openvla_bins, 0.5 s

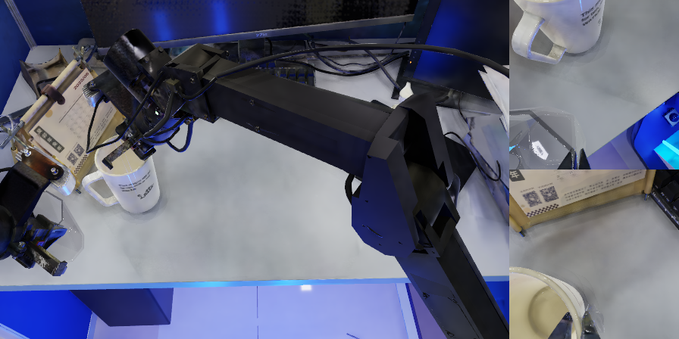R -185 -43 653, -47 24 85, 61 -61 51, 8. L -267 84 549, 26 12 96, 83 48 -29, 4. Camera 627, 0 -58 -81

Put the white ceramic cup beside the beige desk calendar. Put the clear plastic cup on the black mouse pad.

127 133 135 128 128 128 0 128 128 128 128 128 128 0
